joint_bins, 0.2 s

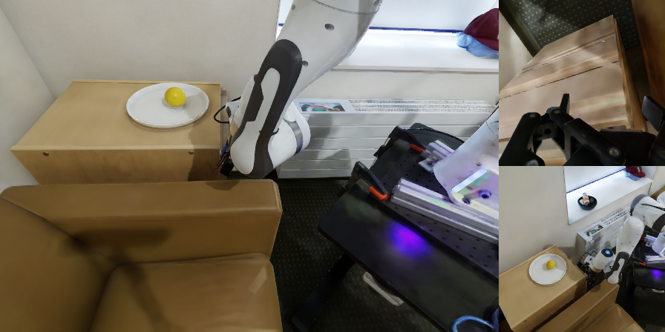R joints 46 56 -6 -118 44 192 -28, 506 270 111, 34 0 -94, -39 91 -14, 83. Camera 107 619 654, 47 -51 -72, -69 -72 6

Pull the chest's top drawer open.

128 128 128 128 129 128 128 253
